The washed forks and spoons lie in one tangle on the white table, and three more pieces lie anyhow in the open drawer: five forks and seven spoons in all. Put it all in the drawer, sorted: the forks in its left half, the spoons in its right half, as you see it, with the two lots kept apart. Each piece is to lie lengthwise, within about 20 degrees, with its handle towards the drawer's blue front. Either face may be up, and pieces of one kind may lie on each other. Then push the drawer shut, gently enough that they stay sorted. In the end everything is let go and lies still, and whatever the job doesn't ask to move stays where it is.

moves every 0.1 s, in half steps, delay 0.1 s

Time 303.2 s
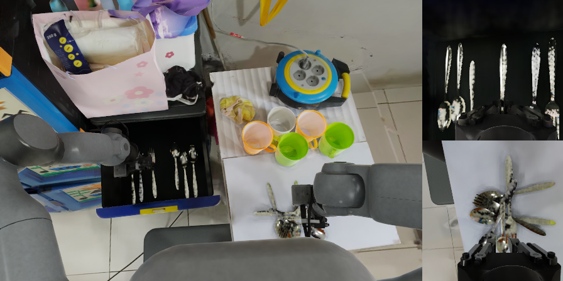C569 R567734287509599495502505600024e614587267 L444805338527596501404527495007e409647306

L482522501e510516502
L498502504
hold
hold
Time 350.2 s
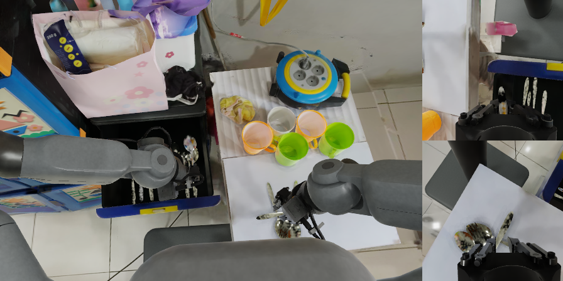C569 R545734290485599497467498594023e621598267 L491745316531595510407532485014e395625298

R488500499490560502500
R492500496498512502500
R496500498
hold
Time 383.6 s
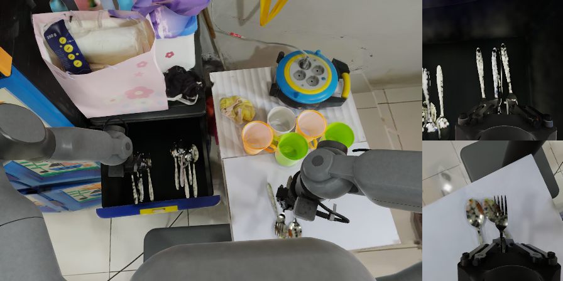C569 R549734294497600496404498529007e616598275 L432791337500600503400500497016e407635306

R452508504510456490494e461520574
R432508503512452493494e454532584
R412506494512452499494e450542584
R403504486512458503494e451548578
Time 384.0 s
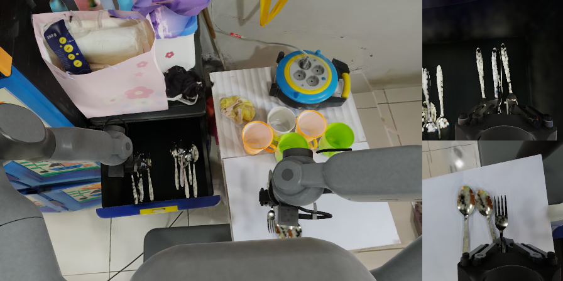C569 R535735297501600507400502495007e608603289 L432791337500600503400500497016e407635306

R411502482508466506494e459548564
R441502483504478504494e472534541
R473502489500490502494e487516519
R494502492
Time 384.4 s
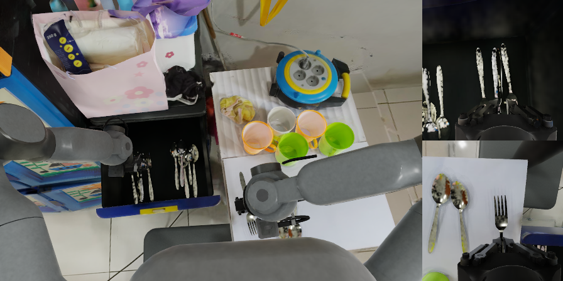C569 R525735295498599510402500482007e604609297 L432791337500600503400500497016e407635306

hold
hold
hold
L526490503502498496500e500494500
L594456506505492486500e502476500
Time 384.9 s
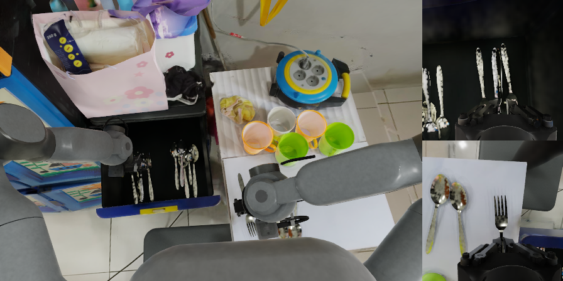C569 R525735294498599510402500481007e603609297 L433790336501600503400501496016e407632306

L682406504509488472500e504452500
L746356489508488462500e508432498
L766320456504492458500e510422494
L660384461503498474500e506452494
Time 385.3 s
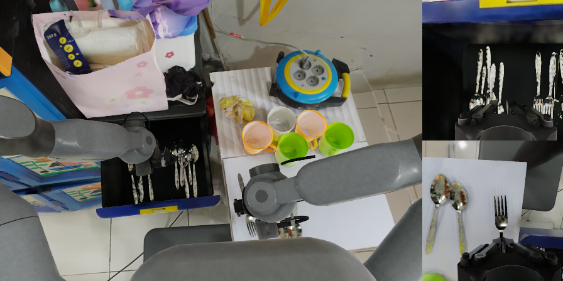C569 R525735295498599510402500481007e603609297 L480761334525596510405527487016e408621305

L641378436499502478500e506452492
L654342399495498478500e505438486
L665320378499508476500e509428484
L601370379497510486500e507444484
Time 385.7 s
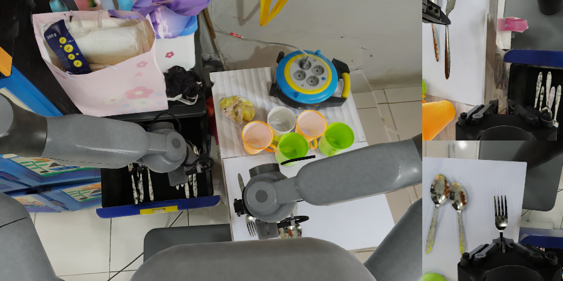C569 R525735295498599510402500481007e603609297 L508732314538592507409539485016e409611303

L550426416498508494500e504466490
L518470465e502488496
L504494492
hold
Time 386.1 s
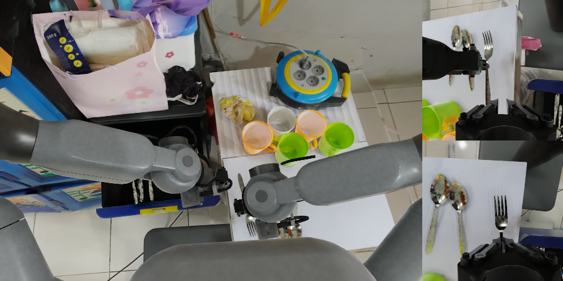C569 R525735295498599510402500481007e603609297 L511726307540591506409540488016e410606302

hold
hold
L526512501500498500515
L546524502500498500515
L548526500500502500510
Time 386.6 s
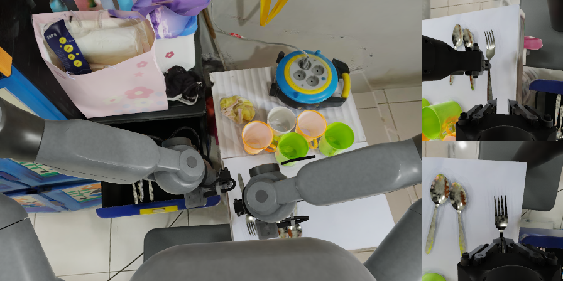C569 R525735295498599510402500481007e603609297 L516728306540592506409540487028e413608303

L538520504
L522510505e505534512
L514512505e494538510
L514516505
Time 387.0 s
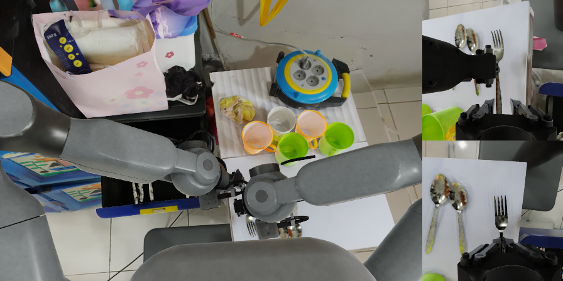C569 R525735295498599510402500481007e603609297 L521732307540592506409540488030e419614307

L514516503
L512514503
L508512504e496530506
L506512504e492534504
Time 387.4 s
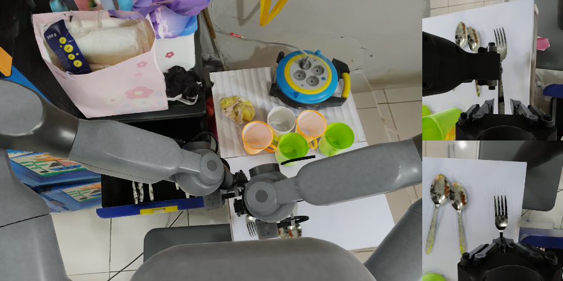C569 R525735295498599510402500481007e603609297 L523734307540592506409540488030e419618309

L510510502
L510508504
L508510504
L506506504e492526502
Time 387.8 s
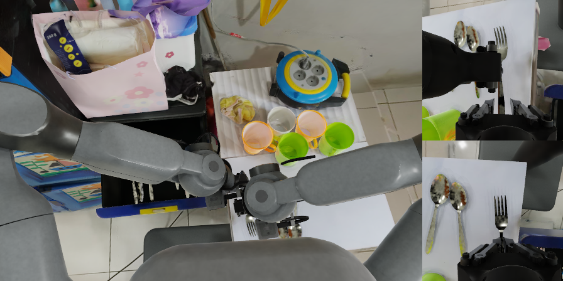C569 R525735295498599510402500481007e603609297 L524736307540592506409540488030e419622309

L502502502e490522500
hold
hold
hold
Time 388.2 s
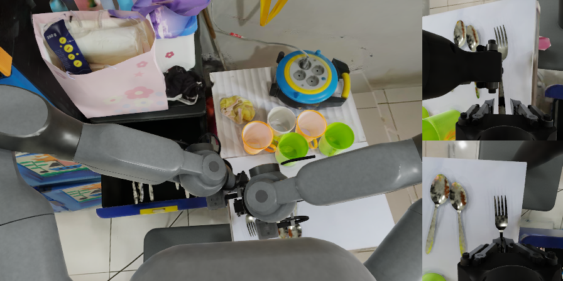C569 R525735295498599510402500481007e603609297 L524736307540592506409540488030e418624310

L502500502500498498469
L502500502500498498469
L502500500500500500480
L502500498500500500489
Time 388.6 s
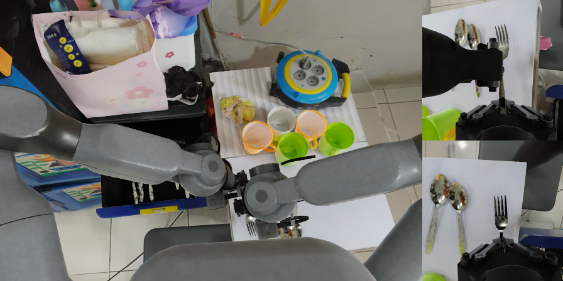C569 R525735295498599510402500481007e603609297 L524736308540591506410541487011e418624310

L502500498500500500489
L502500498500502500489
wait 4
R500500500500500500518
R500500500500500500518
R500500500500500500514
hold
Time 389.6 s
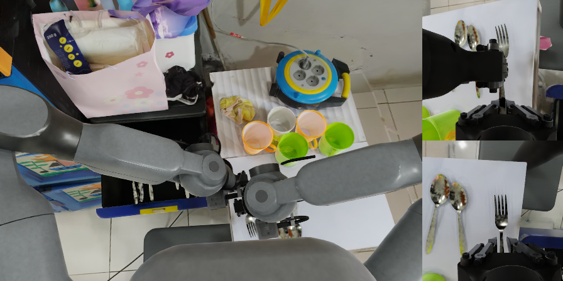C569 R525735294498599510402500481023e603609297 L525736308540591506409541488011e418624310

hold
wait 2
R500488500
R500476498
R498468500
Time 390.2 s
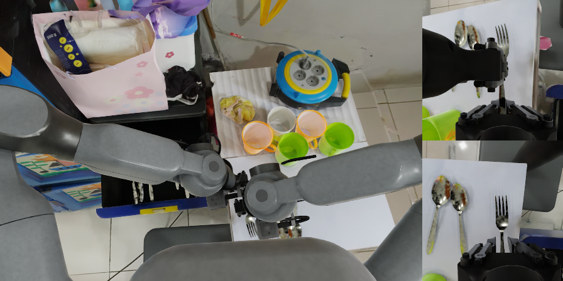C569 R525732294498600509402500481023e604608296 L525736308540591506409541488011e418625310

R498468500 Le490518498
R498476502 Le488522499
R508490508502510502500 L490500498
R519500511500520502500 L482500499
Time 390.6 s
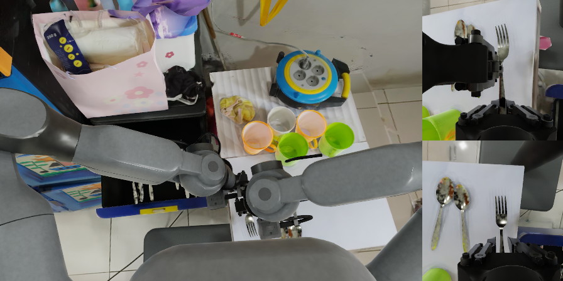C569 R526729295498599510401499486023e607607292 L523736308540591506410541488011e416627309

R526506509498524502500 L476500497
R516504507498516502500 L486502497
R518504509498516500500 L484502499
R523504513498520500500 L480500499e476508491
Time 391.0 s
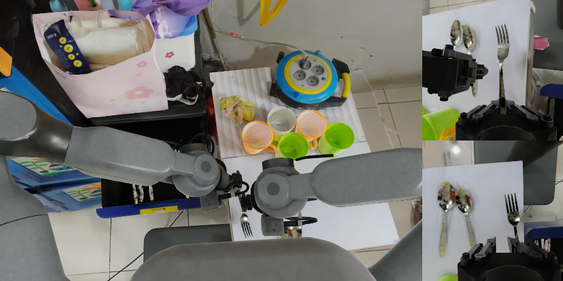C569 R529730296498600509400498497023e612608289 L521736307541591506410541488011e413627308

R527506515498524502500 L476502499e471508489
R518504509498516502500 L488502495
R518504507498516502500 L484502501
R523506511498520500500 L474504507
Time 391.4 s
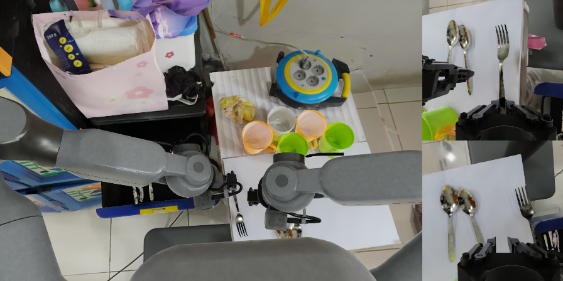C569 R534731298498600508401497512023e616611285 L516736308541591506410541488011e408627306

R527506515498524500500 L468504511500498502490
R517504511500516502500 L480504505
R514504507500512502500 L484504509
R514504507498514500500 L481506515
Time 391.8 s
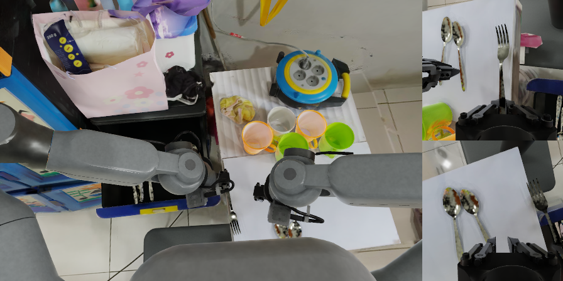C569 R538732300498600507403497523023e620613281 L512737309540592506409540487011e405626304

R516504509498516500500 L477506523502498502490
R519504511500516500500 L477506525
R518504507498514500500 L479506521500498504490
R516504507498514502500 L479508523
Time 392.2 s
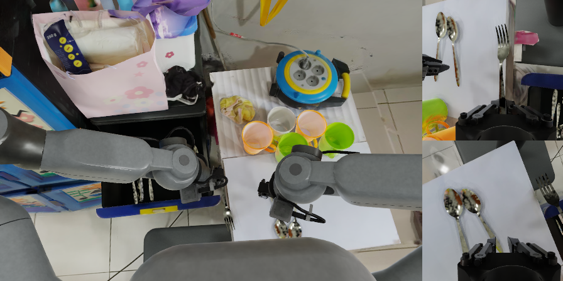C569 R541733301499600506405497532023e622614279 L508738313539592507409539487011e403626303

R516504509500516502500 L479508525
R518504509498516500500 L477508527502498502490
R518504509498516500500 L479506527
R517504511500514500500 L483506523500500502490
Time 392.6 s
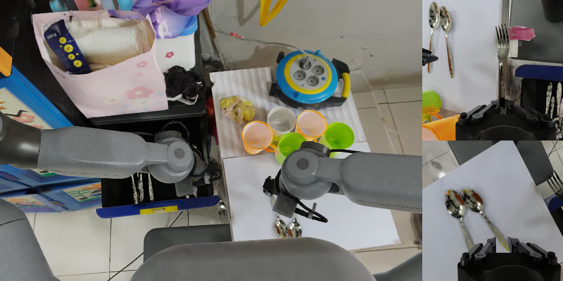C569 R544734303499600506410497542023e624616276 L504739317538592507408538487011e401625302

R508502504498546502500 L481506527500498504490
R504500502498582504500 L479506529
R498500502500566504500 L483506521
R496500500500564504500 L483508521
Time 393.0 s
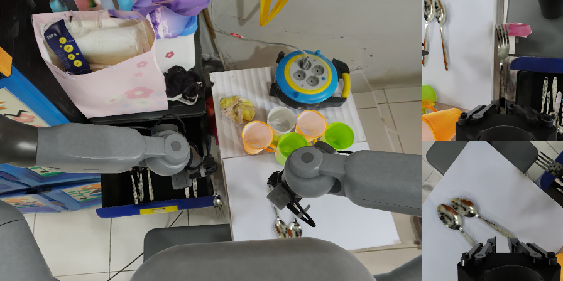C569 R546734303500600505435496576023e624616276 L502740321536593507408537486011e400625302

R496498498498582506500 L481508523500500502490
R496500496498562506500 L483506521
R527494515502580494500e380314541 L483504523502498504490
R535492520504598492500e385348531 L481506525
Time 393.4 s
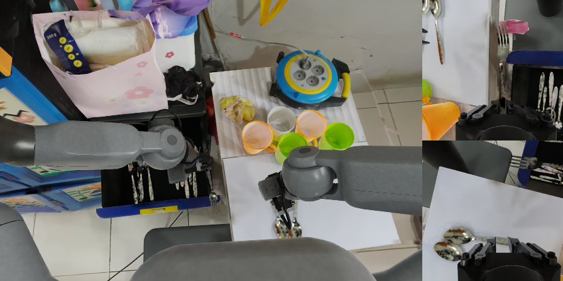C569 R542734301494600503481496598023e615602280 L499741325535593508408536486011e399625301

R533494519504588492500e411396520 L483506521
R533496515502596494500e441436513 L483506521
R524498509500596496500e470470505 L483506521500498502490
R516498503500582498500 L481506523
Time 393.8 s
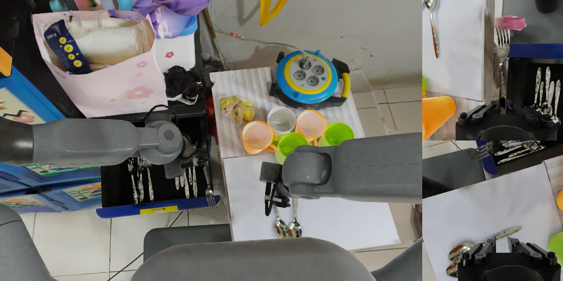C569 R545734303498600505540496592023e605590283 L496742329534594508407535486011e399625301

R508500502500572500500 L483506521
R498500500498562504500e458466510 L483506519500498504490
R498500500498554504500e444454511 L485506517
R514498507502546496500 L489504515
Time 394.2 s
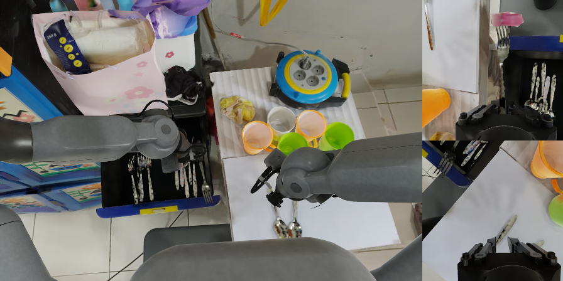C569 R545734302497600504574499567023e602587284 L493743332533594508407534485011e398625300

R508498504500532498500 L489504515
R502498500500522500500 L489504515
R500498504502520500500e482486503 L489504513
R500500502500516500500e480486503 L491504512502498502490
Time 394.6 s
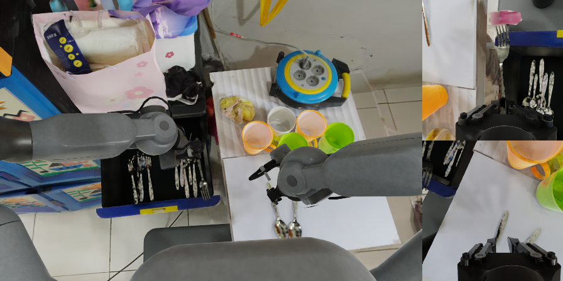C569 R545734302499600505587499549023e598584284 L492743334532594508407533485011e398625300

R504500500500514500500 L490504510
R502500502500514500500 L490506508
R502498502500514500500 L490504510
R500498502500516500500 L490504510
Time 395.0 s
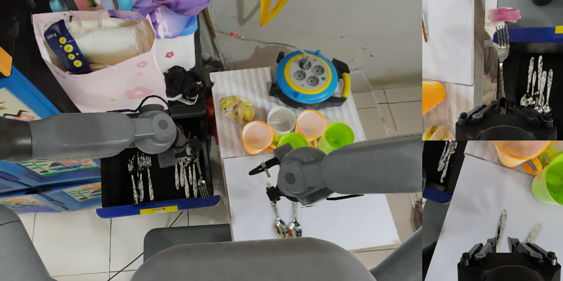C569 R546734302499600505592499539023e597583284 L490744336532594509407533485011e398625300

R498498502500516502500 L490504510
R498500504500514502500 L490506508
R500500504500514500500 L490506508
R500500504500514500500e520516499 L490504508500500502490
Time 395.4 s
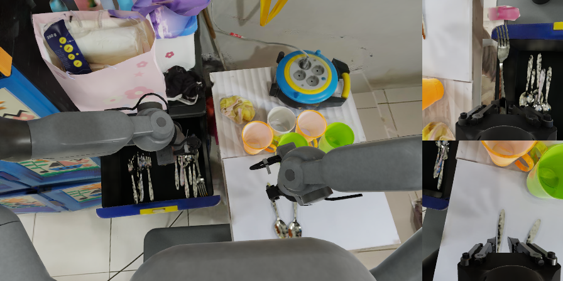C569 R546734302499600505595500530023e598584284 L489744337532594509407533485011e398625300

R498498502500514500500e526522497 L490504510
R494500500500514502500 L490504508
R494500502500506502500 L494502506
L496502502
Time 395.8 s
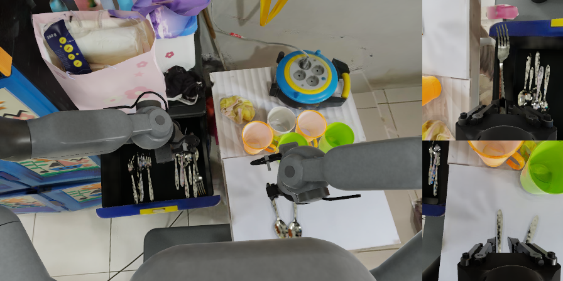C569 R546734302499600505597500523023e600586284 L488745338531595509406532485011e398625300

L496502502
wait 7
L482518499494484502490
L464536498490468504490
L452544496490464506490
